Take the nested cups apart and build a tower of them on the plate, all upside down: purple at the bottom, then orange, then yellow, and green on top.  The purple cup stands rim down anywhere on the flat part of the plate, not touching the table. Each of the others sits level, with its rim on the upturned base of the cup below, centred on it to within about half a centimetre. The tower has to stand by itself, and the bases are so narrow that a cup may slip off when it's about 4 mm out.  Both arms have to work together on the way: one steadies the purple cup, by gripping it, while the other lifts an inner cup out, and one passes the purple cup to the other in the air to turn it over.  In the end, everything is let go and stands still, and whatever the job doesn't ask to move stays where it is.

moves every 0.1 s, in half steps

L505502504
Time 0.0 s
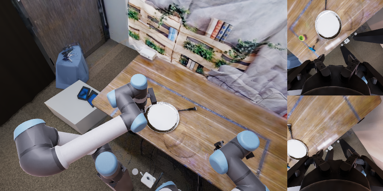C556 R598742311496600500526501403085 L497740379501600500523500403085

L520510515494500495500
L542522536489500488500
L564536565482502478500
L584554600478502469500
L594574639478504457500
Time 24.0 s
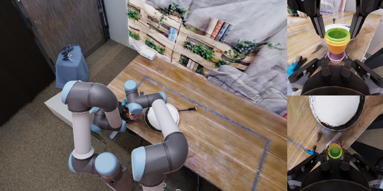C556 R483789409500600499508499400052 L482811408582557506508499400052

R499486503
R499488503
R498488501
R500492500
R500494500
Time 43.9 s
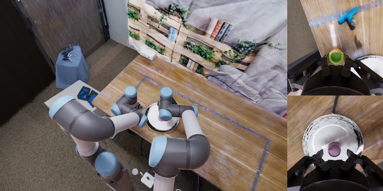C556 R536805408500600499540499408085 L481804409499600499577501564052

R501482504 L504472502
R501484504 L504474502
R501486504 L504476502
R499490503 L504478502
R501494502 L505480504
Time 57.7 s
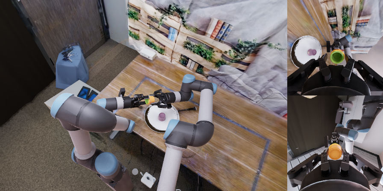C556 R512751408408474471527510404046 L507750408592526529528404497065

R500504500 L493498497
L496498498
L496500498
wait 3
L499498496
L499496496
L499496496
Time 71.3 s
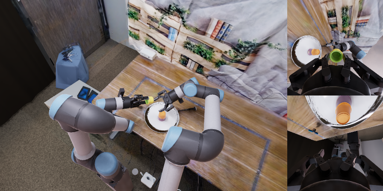C556 R522770408418551474536509407080 L506750407592526529528404497049

R475456503486500546500
R476456504486502546500
R476456504486502546500
R476456504486502546500
R475456503486502546500
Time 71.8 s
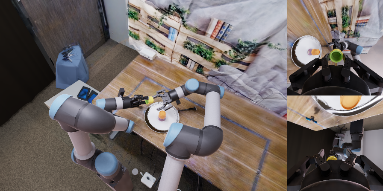C556 R518763408409528471533510406080 L506750407592526529528404497049

R477456501485502549500
R477456501485502549500
R477454501485500552500
R477454501483500553500
R477452501483500556500
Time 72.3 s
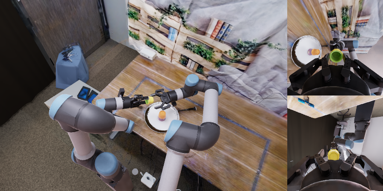C556 R514757408405501469530511405080 L506750407592526529528404497049

R478452500482500559500
R483460500485502549500
R488468501488502540500
R493480500493502525500
R496488501496500515500
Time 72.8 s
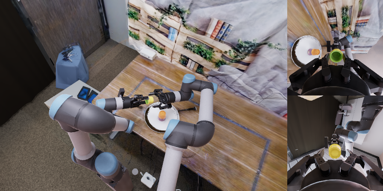C556 R512751408407476471527511404080 L506750407592526529528404497049

R498494501497500507500
hold
hold
hold
hold
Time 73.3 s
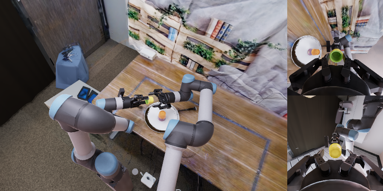C556 R512751408408474471527511404080 L506750407592526529528404497049

hold
hold
R500502500500500500468
R502504499500500500468
R502504499500500500468
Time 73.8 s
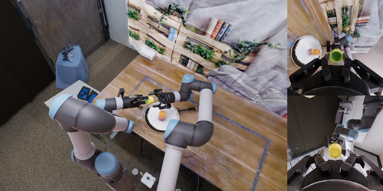C556 R512751408408474471527511404073 L506750407592526529528404497049

hold
R502502499500500500460
R500502500500500500460
R500500500500500500460
R500500500500500500460
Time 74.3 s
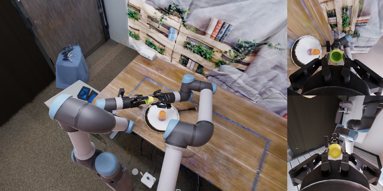C556 R512751408408474471527511404042 L506750407592526529528404497049

R500500500500500500460
R500500500500500500460
R500500500500500500460 L500500500500500500514
L500500500500500500513
L498500501500500500513
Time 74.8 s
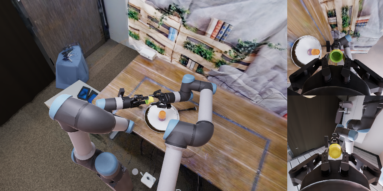C556 R512751408408474471527511404042 L506750407592526529528404497053

L497500499500500500513
L494500499
L493498497
L493498497
L494498499
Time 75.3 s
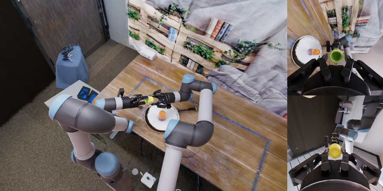C556 R512751408408474471527511404042 L505750407592526529528404497062

L496498498
hold
hold
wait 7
L501502502500500500495
L501502502500500500495
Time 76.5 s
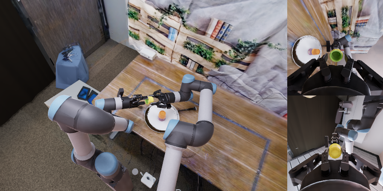C556 R512751408408474471527511404042 L505749406592526529528404497062

L501502502500500500495
hold
L501502502500500500480
L501502502498500501480
L501502502500500500480
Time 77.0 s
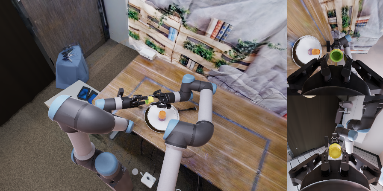C556 R512751408408474471527511404042 L505750407592526529528404497051

hold
L503500501500500500491
L503500501500500500491
L503500501500500500491
hold
R509502503
R519504506
R530508508
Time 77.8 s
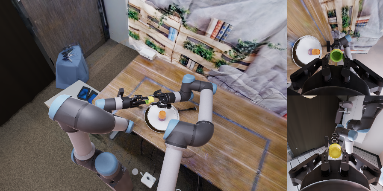C556 R513751408408474471527511404042 L505750407592526529528404497046

R537510511
R542510512
R543512514
R543514514505500487490
R543516514509500474490
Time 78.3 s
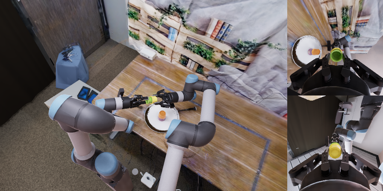C556 R518753410408475471527511404042 L505750407592526529528404497046

R542520512515500458490
R541520510519502446490
R540524509521502439490
R537526508521502435490
R535528505522502434490
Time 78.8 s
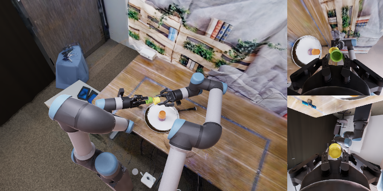C556 R524758411405503469531511406042 L505750407592526529528404497046

R534530503522502434490
R533534502522502434490
R532536500522502434490
R529538500522502434490
R527540496522502434490
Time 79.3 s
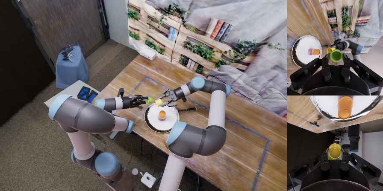C556 R529764411412538472535510407042 L505750407592526529528404497046

R524540496522502436490
R521540495522502436490
R519542496520502438490
R517542496521502439490
R517542496521502439490
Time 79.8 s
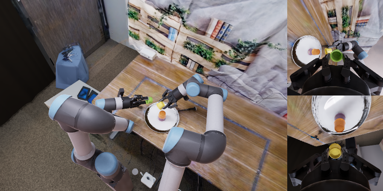C556 R532771410430567477537508408042 L505750407592526529528404497046

R514540495520500440490
R512530496515500455490
R509528496514500457490
R508526497515500458490
R508524497513500462490
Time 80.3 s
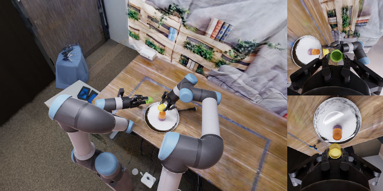C556 R534777410449584483539505408042 L505750407592526529528404497046

R505524497513500462490
R505522497514500464490
R505522497512500465490
R503516498511500470490
R503516498511500473490
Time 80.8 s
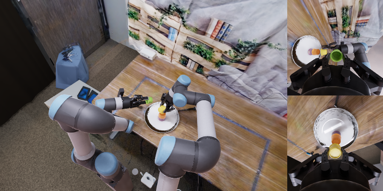C556 R535781409466593489540504408042 L505750407592526529528404497046

R503514498509500474490
R502514499509500474490
R503512501509500477490
R503510501509500477490
R502508499506500481490
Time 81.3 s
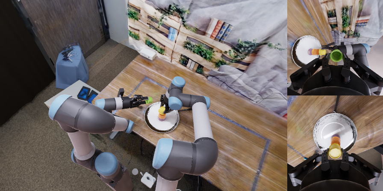C556 R535784409478597492540502408042 L505750407592526529528404497046

R500506500507500483490
R500506500506500484490
R500504500507500485490
R500504500507500485490
R500504500505500487490
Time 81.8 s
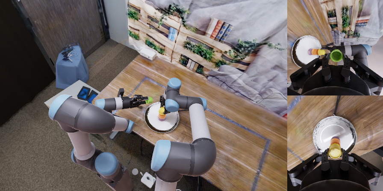C556 R536786409486599495540501408042 L505750407592526529528404497046

R500504500505500487490
R500502500505500487490
R500502500504500488490
R500502500505500489490
R500502500505500489490
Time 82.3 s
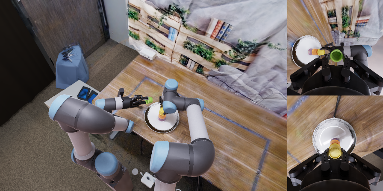C556 R536787409492600497540500408042 L505750407592526529528404497046

R500502500505500489490
R498502501505500489490
R498502501505500489490
R498502501505500489490
R498500501503500491490
